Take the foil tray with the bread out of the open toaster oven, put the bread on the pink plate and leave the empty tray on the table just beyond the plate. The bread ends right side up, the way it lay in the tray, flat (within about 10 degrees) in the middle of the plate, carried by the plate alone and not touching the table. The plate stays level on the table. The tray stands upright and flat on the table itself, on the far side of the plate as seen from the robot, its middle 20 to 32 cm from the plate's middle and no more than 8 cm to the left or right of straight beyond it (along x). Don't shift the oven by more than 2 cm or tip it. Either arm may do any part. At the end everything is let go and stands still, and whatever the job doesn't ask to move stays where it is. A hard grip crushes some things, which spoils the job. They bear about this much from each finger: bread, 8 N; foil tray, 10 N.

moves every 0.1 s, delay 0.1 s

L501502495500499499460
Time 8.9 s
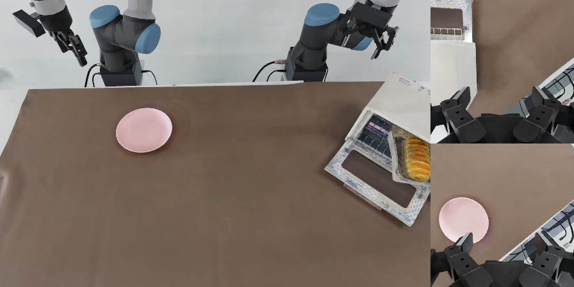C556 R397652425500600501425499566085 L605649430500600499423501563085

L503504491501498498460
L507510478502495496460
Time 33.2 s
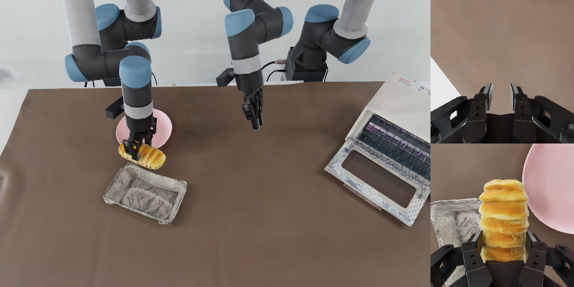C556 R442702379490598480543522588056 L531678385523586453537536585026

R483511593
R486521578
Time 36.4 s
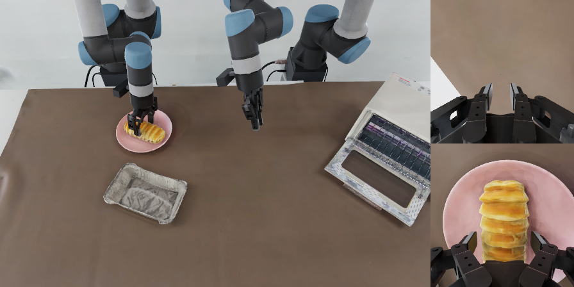C556 R437719412491598480542522588074 L531678385523586453537536585026

hold
R500494500
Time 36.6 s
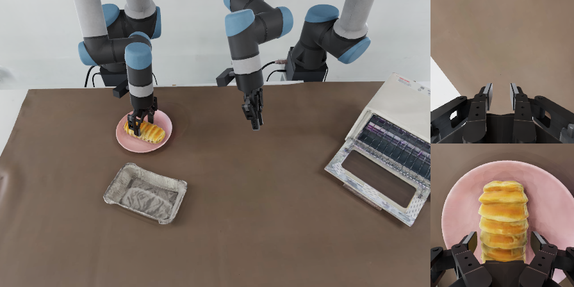C556 R437720412491598481542521588074 L531678385523586453537536585026

R501488501
R503471505
R505456508
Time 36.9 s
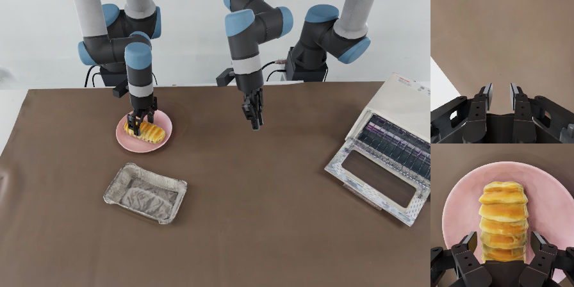C556 R437718412490598481542521588074 L531678385523586453537536585026

R507436512
R509421515
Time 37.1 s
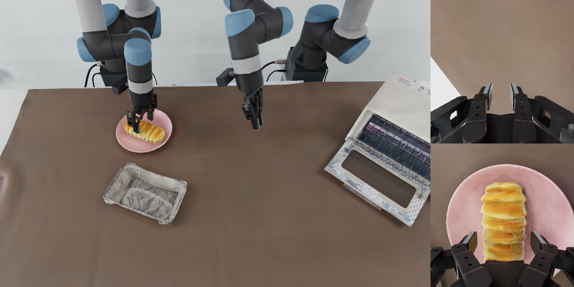C556 R437713413490598481543521588074 L531678385523586453537536585026

R509417516
R509418517
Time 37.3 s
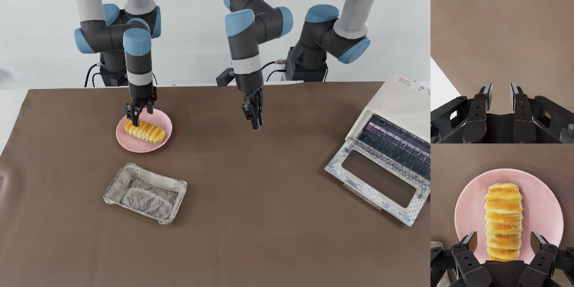C556 R438704415490598481543521588074 L531678385523586453537536585026

R507434514
R505449511
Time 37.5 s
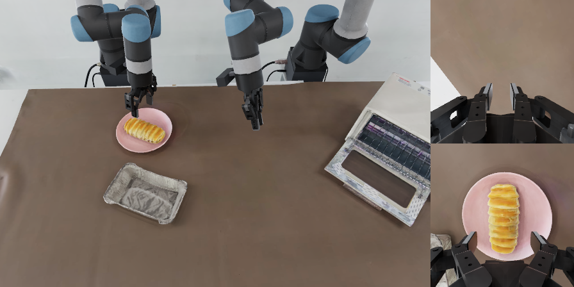C556 R439696416490598481543521588074 L531678385523586453537536585026

R504465508
R503477505
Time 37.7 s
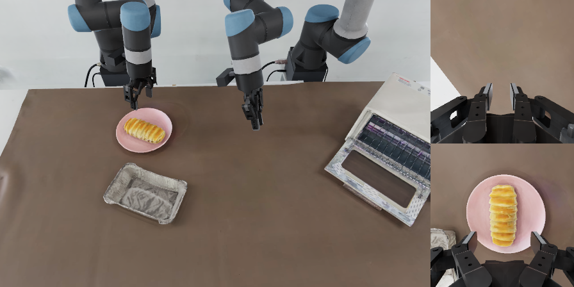C556 R440689418490598481543521588074 L531678385523586453537536585026

R502485503
R501491501
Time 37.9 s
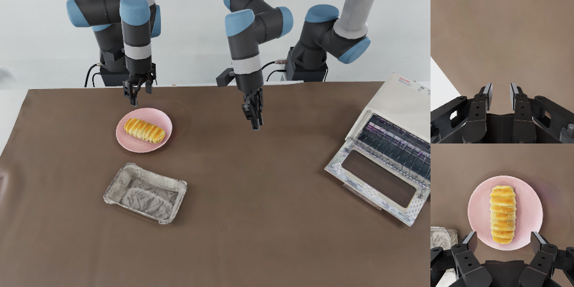C556 R440687419490598481543521588074 L531678385523586453537536585026

R501494500
R501496500
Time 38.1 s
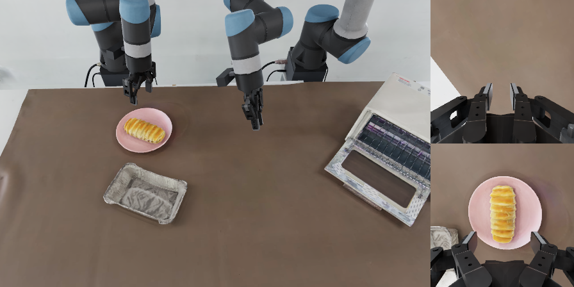C556 R440686419490598481543521588074 L531678385523586453537536585026

R501497500
R501497500
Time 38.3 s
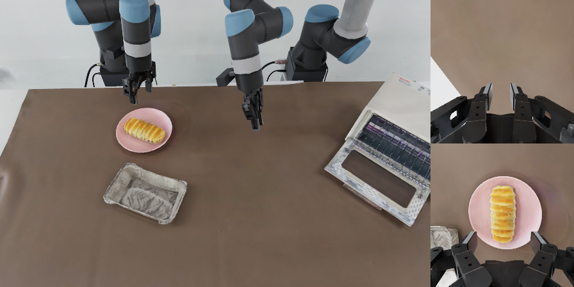C556 R440686419490598481543521588074 L531678385523586453537536585026

R501498500
hold
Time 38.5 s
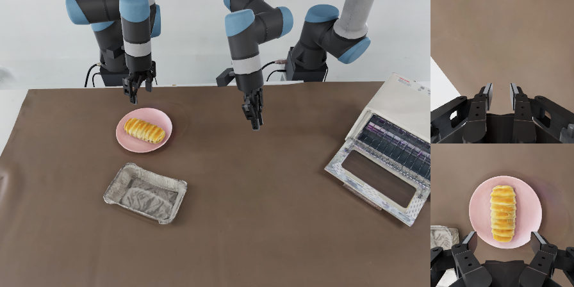C556 R440685419490598481542522588074 L531678385523586453537536585026

hold
hold
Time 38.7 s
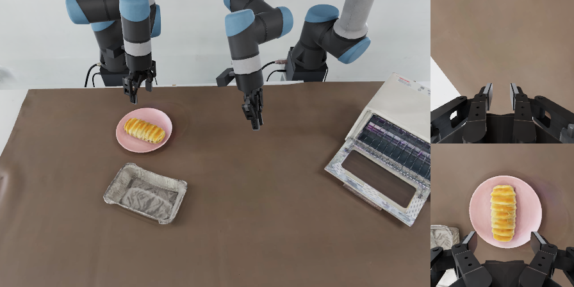C556 R440685419490598480542522588074 L531678385523586453537536585026

hold
hold
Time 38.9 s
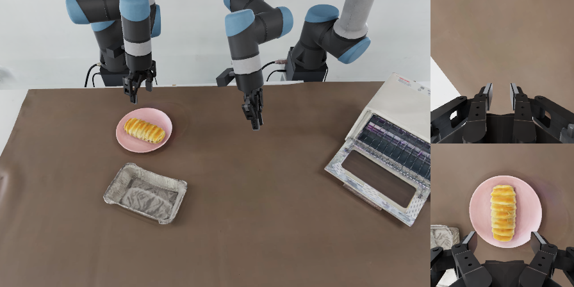C556 R440685419490598480542522588074 L531678385523586453537536585026

hold
hold
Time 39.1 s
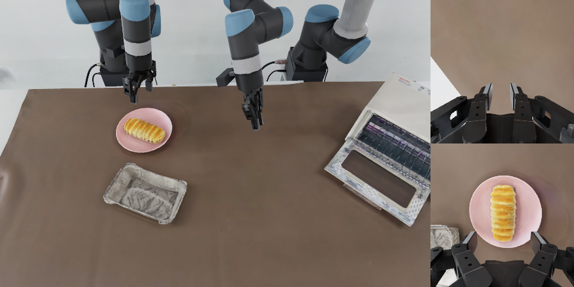C556 R440685419490598480542522588074 L531678385523586453537536585026

hold
hold
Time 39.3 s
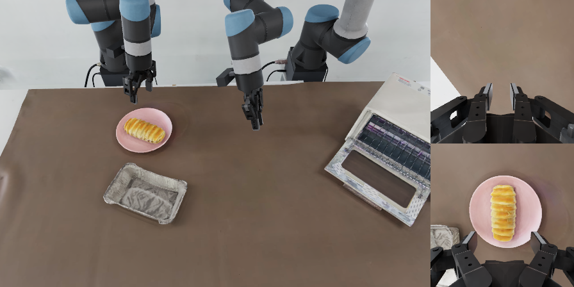C556 R440685419490598480542522588074 L531678385523586453537536585026

hold
hold
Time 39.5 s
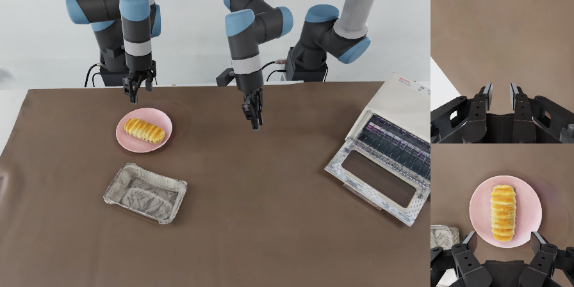C556 R440685419490598480542522588074 L531678385523586453537536585026

hold
hold
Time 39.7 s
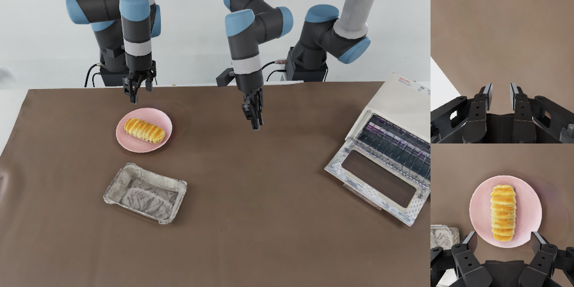C556 R440685419490598480542522588074 L531678385523586453537536585026

done
